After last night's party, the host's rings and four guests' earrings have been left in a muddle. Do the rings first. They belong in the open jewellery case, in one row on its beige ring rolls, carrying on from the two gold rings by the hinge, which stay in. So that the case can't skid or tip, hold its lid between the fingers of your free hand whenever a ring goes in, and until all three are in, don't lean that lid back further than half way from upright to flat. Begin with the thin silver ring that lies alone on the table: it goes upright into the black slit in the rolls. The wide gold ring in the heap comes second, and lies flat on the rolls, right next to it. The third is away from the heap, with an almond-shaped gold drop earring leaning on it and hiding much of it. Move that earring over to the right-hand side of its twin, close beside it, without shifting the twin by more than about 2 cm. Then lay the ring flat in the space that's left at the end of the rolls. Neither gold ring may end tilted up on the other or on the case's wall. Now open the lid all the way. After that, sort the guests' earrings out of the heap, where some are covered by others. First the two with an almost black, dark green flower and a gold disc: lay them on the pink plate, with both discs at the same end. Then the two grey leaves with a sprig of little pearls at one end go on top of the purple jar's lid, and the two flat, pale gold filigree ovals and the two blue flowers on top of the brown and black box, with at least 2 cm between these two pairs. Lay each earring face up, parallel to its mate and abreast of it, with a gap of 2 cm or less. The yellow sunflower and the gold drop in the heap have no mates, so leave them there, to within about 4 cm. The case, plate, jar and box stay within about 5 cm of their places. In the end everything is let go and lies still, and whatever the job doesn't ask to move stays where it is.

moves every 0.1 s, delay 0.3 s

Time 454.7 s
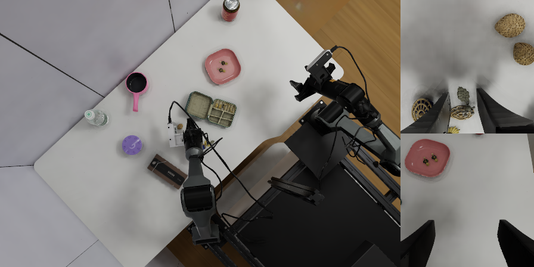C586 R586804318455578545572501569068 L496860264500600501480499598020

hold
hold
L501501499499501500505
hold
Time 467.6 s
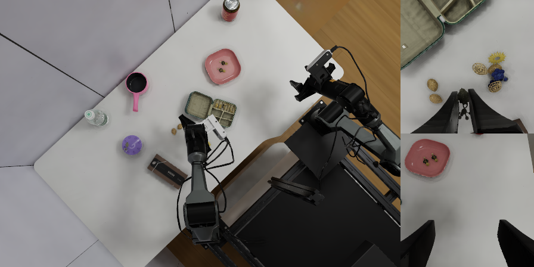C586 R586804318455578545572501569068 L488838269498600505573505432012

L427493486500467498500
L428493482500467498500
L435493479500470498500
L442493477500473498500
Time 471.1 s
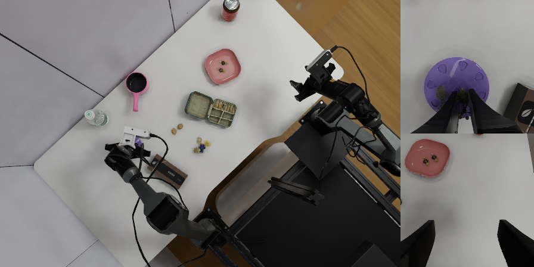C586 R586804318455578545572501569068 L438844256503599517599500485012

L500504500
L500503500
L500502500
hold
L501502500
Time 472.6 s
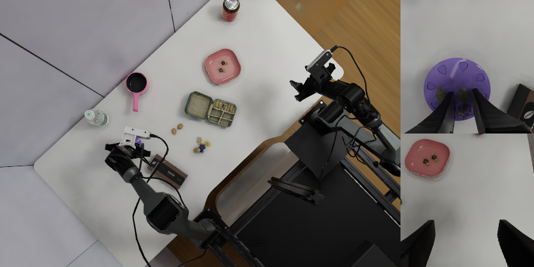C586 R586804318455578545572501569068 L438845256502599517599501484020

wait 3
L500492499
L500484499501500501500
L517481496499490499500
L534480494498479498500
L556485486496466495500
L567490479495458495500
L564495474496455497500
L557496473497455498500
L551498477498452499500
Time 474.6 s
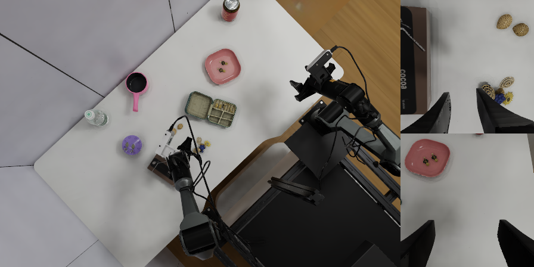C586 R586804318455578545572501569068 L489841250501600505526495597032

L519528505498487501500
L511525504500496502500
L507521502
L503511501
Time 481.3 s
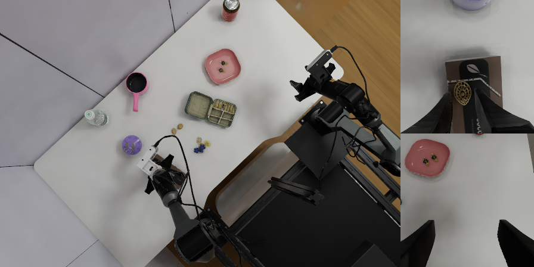C586 R586804318455578545572501569068 L464847236483598511560501580026

L567497545488553495500
L568501536488551495505
L566504528488550495505
L551514520492533496500
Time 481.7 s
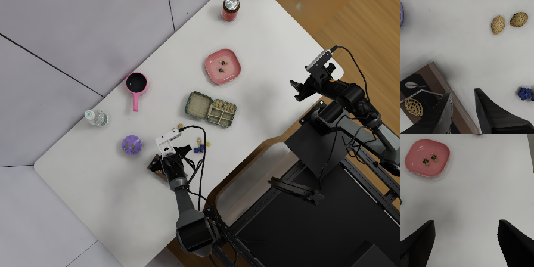C586 R586804318455578545572501569068 L482844254493599508595504531027

L537523515496517497500
L521523509498504499500
L513518509
L507509507
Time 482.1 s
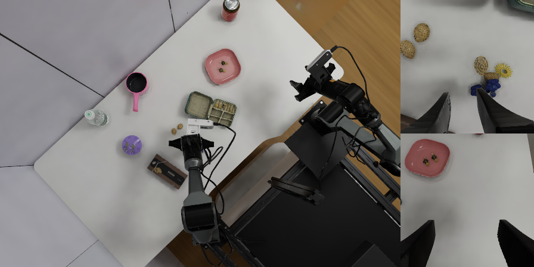C586 R586804318455578545572501569068 L497849259499600500600501495030

L504503505
L502500503
L502499503
L502499503
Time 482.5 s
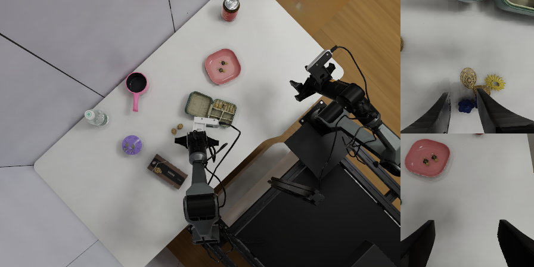C586 R586804318455578545572501569068 L499853261499600500600501495030

L502499502
L501499502
L500499502
hold
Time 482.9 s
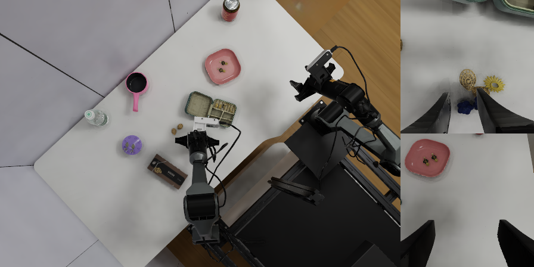C586 R586804318455578545572501569068 L500853261499600500600501495030

hold
hold
hold
L502503501500487499500
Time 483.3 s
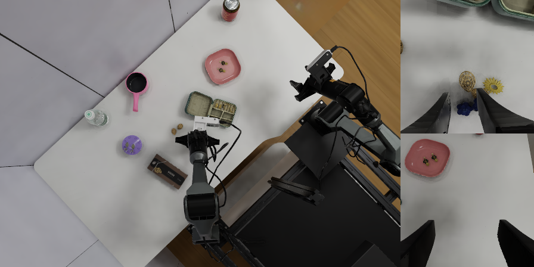C586 R586804318455578545572501569068 L500853262499600501600501495030

L503507503500474499500
L504508504500467499505
L504508505500467499505
L503508505501477499500
L502510504501487500500
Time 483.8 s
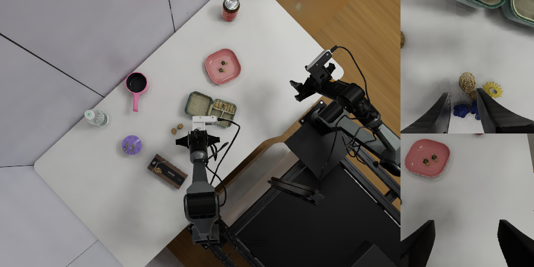C586 R586804318455578545572501569068 L501855262499600499599501516033

L502511503501495500500
L501513502
L501509501
L500505499
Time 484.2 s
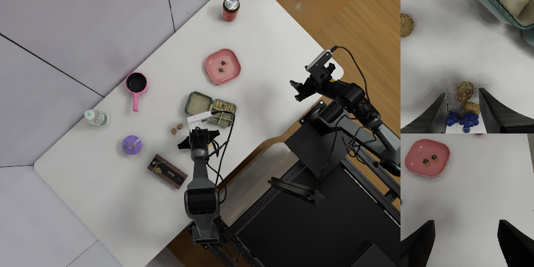C586 R586804318455578545572501569068 L502858264499600500593501536035

L500502498
L500502498
L500502498
L500502498
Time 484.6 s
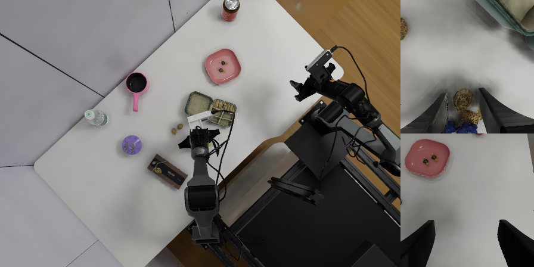C586 R586804318455578545572501569068 L502860264499600500593500536035

L500502498
L500502498
L500501498
L500501498
L500501498
L500501498
hold
L500501499499500500479
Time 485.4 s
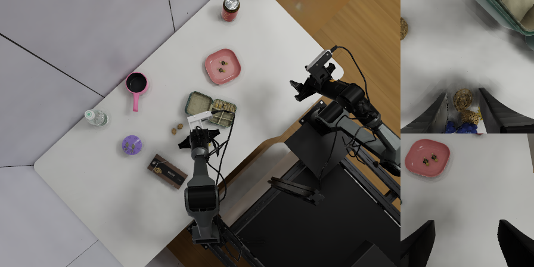C586 R586804318455578545572501569068 L502860264499600501593500536035

L500501499499500500479
L500501498499500500489
L500501498499500500495
L500501498499500500495
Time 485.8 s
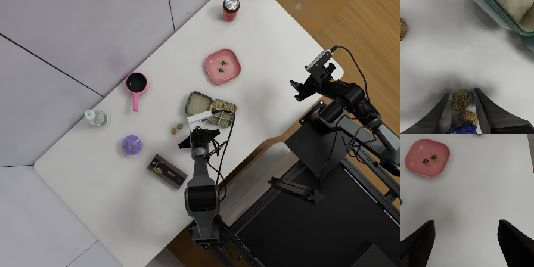C586 R586804318455578545572501569068 L502860264499600501593500536020

L500501498499500500495
L500501498499500500505
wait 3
L499496501501500500500
L499492503
L498487505503499500500
L498481506504499500500
L499468506503500500500
L499455506503500500500
L491450505504496500500
L483451503504492500500
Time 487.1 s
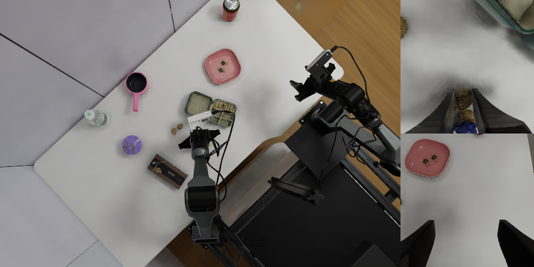C586 R586804318455578545572501569068 L502858263499600501593500536020

L464464494504478500500
L447475485503465499500
L437483474503456499500
L435488465502453499500
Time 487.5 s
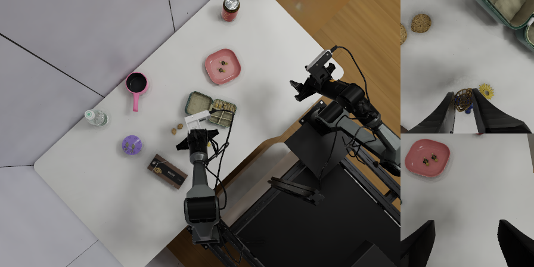C586 R586804318455578545572501569068 L497847262499600500590501543020

L445490463502457499500
L453490466503461500500
L465492474503469500500
L472495481504475501500
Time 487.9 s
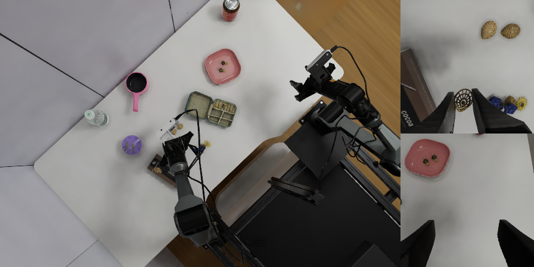C586 R586804318455578545572501569068 L474845248500600497553502584020

L482498491504485501500
L487500499505492502500
L492497506505497502500
L494495508505499502500
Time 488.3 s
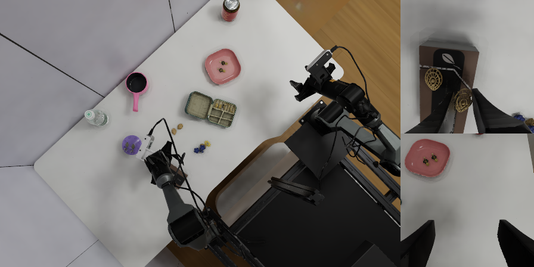C586 R586804318455578545572501569068 L467847240502600495531504595020

L496494508504499502500
L496494508504499502500
L497494508504499501500
L496494508504499501500
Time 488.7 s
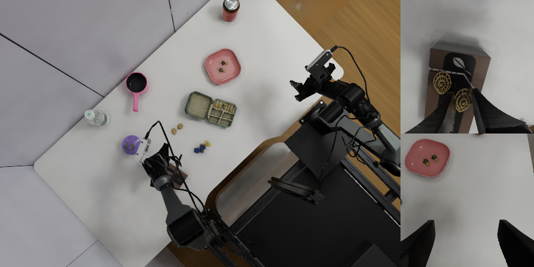C586 R586804318455578545572501569068 L466847239501600497529503596020

L497495507504500501500
L497495506503500501500
L497495505
L498495504
L498496502
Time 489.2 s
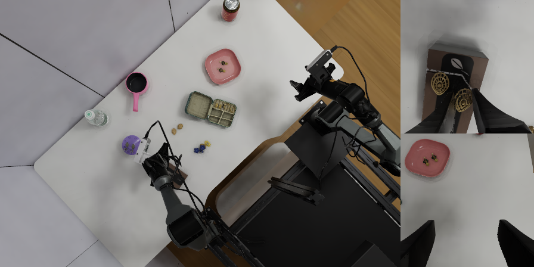C586 R586804318455578545572501569068 L466847240501600498529501596020

hold
hold
hold
hold
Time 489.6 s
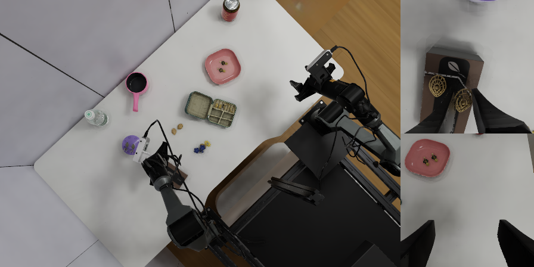C586 R586804318455578545572501569068 L465846241500600500529500596020

L500506500500495500500
L500512500500490500500
L500515500500491500500
L501518498499494500500
L502515496498498499500
L502511496
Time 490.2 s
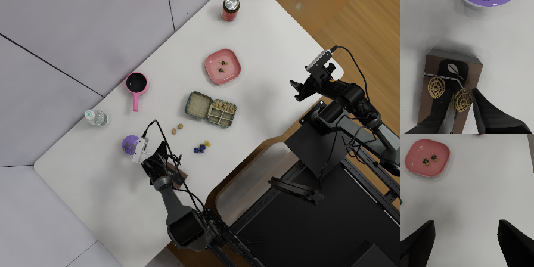C586 R586804318455578545572501569068 L465847242499600502522499597020

L502509496
L502508496
L502508496
L502507496
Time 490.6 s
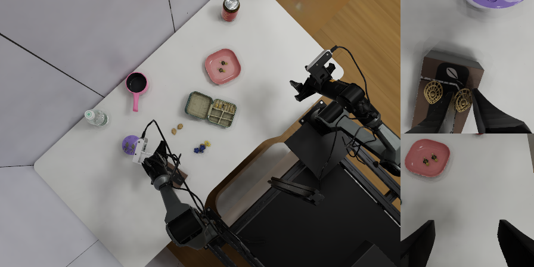C586 R586804318455578545572501569068 L465849242499600502521499598020

L502506496
L501504497
L500502498
hold
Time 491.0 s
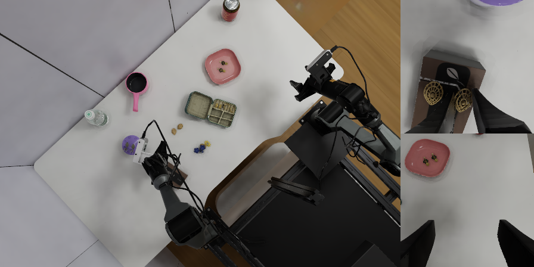C586 R586804318455578545572501569068 L465850242500600500521500598020

hold
L500500500500500500514
L500500500500500500507
hold
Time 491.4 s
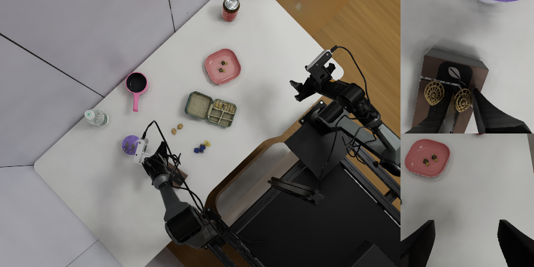C586 R586804318455578545572501569068 L465851241500600500521500598022

hold
hold
hold
hold
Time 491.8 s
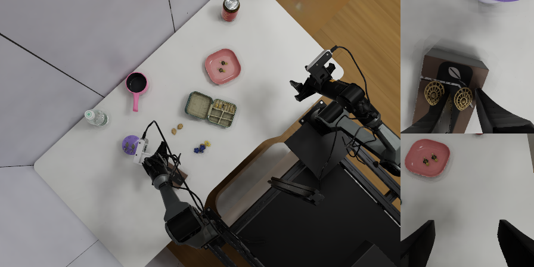C586 R586804318455578545572501569068 L465851241500600500521500598027

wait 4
L500490501
L500481501501500501500
L505479505501507501500
L510478508501515501500
L525483516501530501500
L539488522500543501500
L549491525500552501506
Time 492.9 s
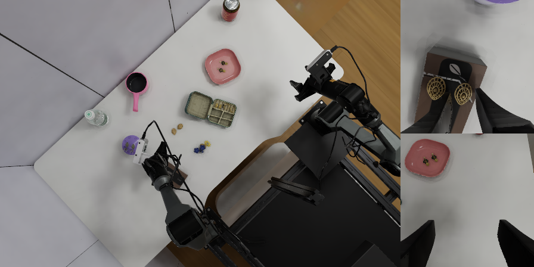C586 R586804318455578545572501569068 L466847242499600501525499597027

L551492523500555501506
L552493519500556501506
L552493516500556501500
L551495512500554501500
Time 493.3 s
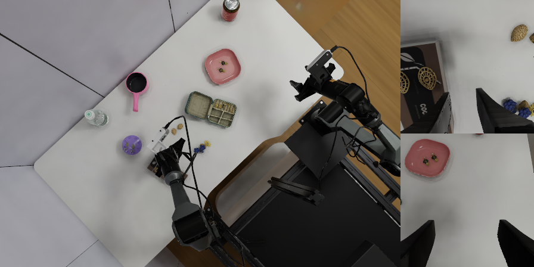C586 R586804318455578545572501569068 L480846249500600501569500572032

L550498510500553501500
L539507507500538501500
L529515506500523501500
L517517504500510501500
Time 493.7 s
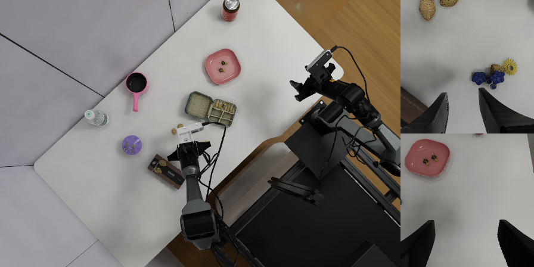C586 R586804318455578545572501569068 L499846253500600501599500515035

L511516504500505501500
L505509503
L503504502
hold
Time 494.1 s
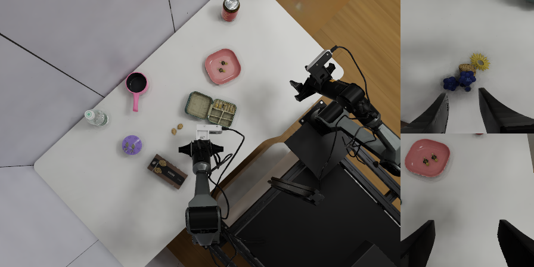C586 R586804318455578545572501569068 L504851254500600500600500501035

hold
hold
hold
hold
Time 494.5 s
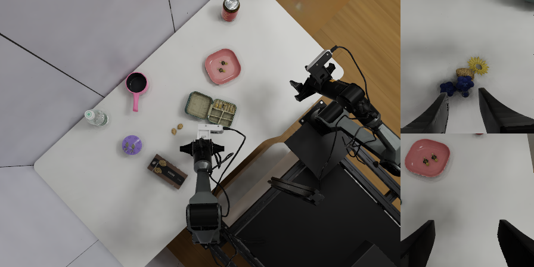C586 R586804318455578545572501569068 L505851254500600500600500501035

hold
hold
hold
L501504501500502500500
L502509502500503500500
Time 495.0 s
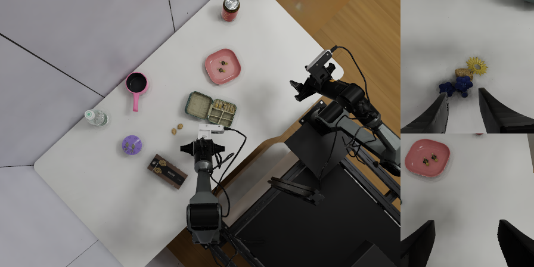C586 R586804318455578545572501569068 L505851255500600500600500500035

L502511502500503500500
L501512501
L500511501501502500505
L500510500500501500505
L500506501
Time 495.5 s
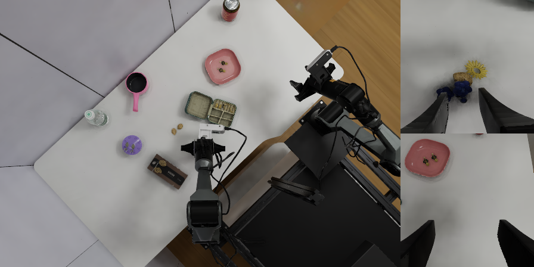C586 R586804318455578545572501569068 L505855255500600500600500499036

L500502500
L500500500
hold
hold
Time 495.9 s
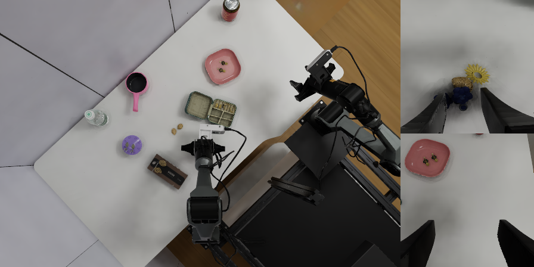C586 R586804318455578545572501569068 L505857255500600500600500498039

L500500501501501500473
L500500501501501500473
L500500501501501500485
L499499500
hold
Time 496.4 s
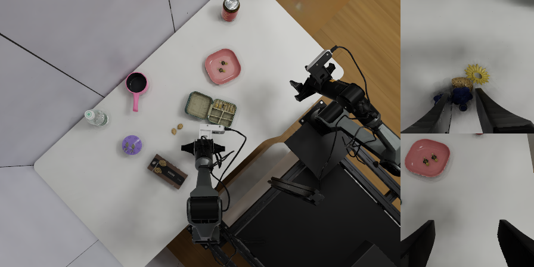C586 R586804318455578545572501569068 L505857255500600500600500498017

hold
L500489501501500500506
L500478502
L498465500
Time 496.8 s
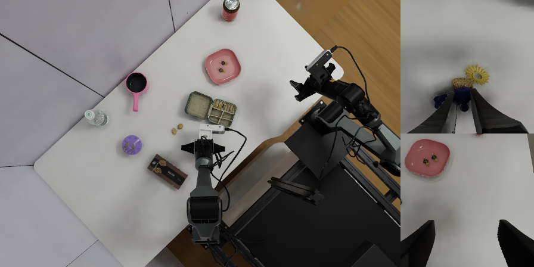C586 R586804318455578545572501569068 L505857255500600500600500497017

L496456498
L482461490500487499500
L468470481500475499500
L452483465499459498500
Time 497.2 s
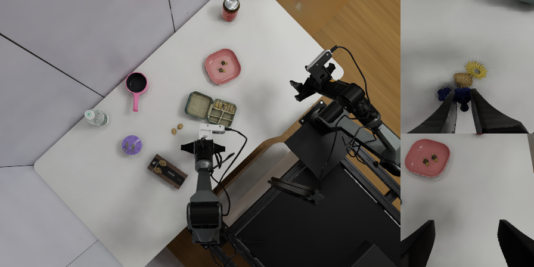C586 R586804318455578545572501569068 L505849255499600502600501497017

L445492452498449498500
L448497444498446498500
L455499443498447498500
L467500450499454498500
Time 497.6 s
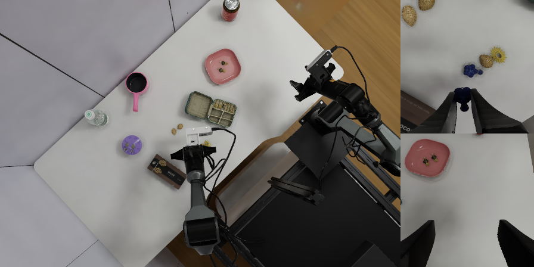C586 R586804318455578545572501569068 L489842244498600502593501538017

L476502456500461498500
L484507470501473499500
L489512482501483499500
L494513494502491500500
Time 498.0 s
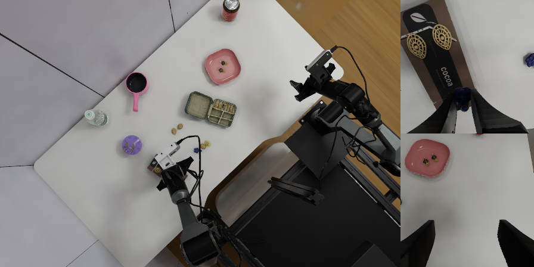C586 R586804318455578545572501569068 L479843229499600498567502574017

L497513499502495500500
L499512501501497499500
L500510501500497499500
L500508501
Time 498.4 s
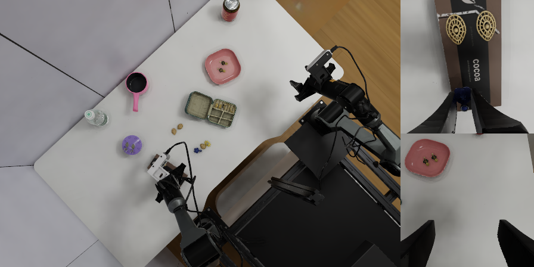C586 R586804318455578545572501569068 L476847224499600500558501582017

L500507500
L500505500
L500503500
L500502500
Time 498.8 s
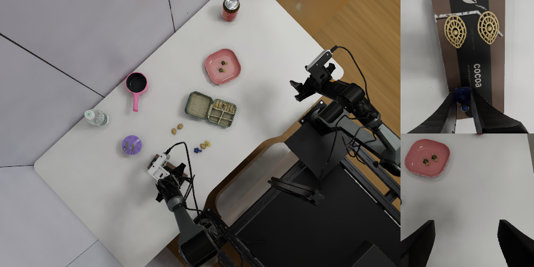C586 R586804318455578545572501569068 L476849224499600500557501582017

hold
hold
hold
hold
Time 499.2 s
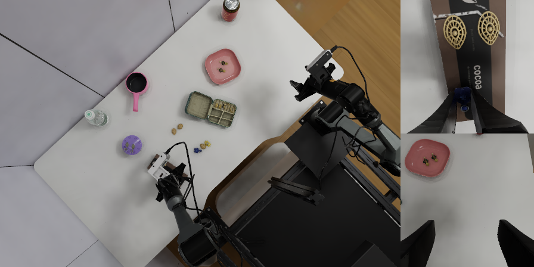C586 R586804318455578545572501569068 L476850224499600500557501582017

hold
hold
hold
L500500500500500500514
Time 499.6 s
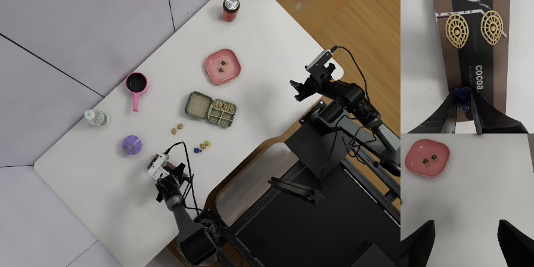C586 R586804318455578545572501569068 L476850224499600500556501583017

L500500500500500500508
hold
hold
hold
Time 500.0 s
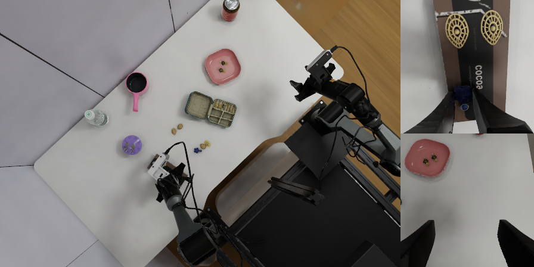C586 R586804318455578545572501569068 L476850224499600500556501583027

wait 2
L500491501501500501500
L499482502502500501500
L503478508502496501500
L507478514501492500500
L520484530500483499506
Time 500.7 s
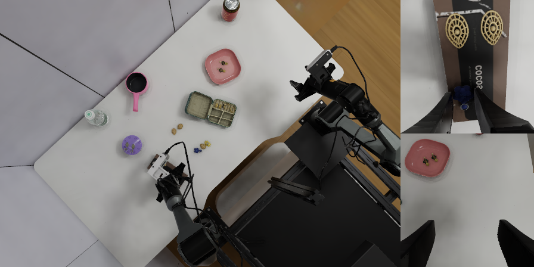C586 R586804318455578545572501569068 L476848225499600501555500584025

L530489544500476498506
L542494551500470498508
L550498550499466498505
L550505542498470498505
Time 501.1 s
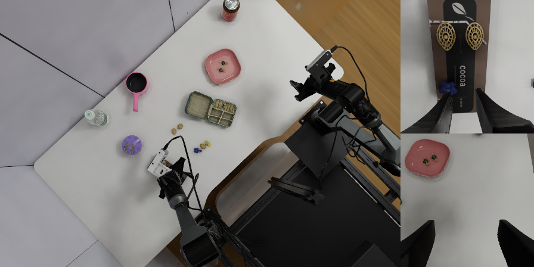C586 R586804318455578545572501569068 L481843236499600502538498593031

L545511534498474499500
L531519522498485499500
L520524515499493500500
L510521511
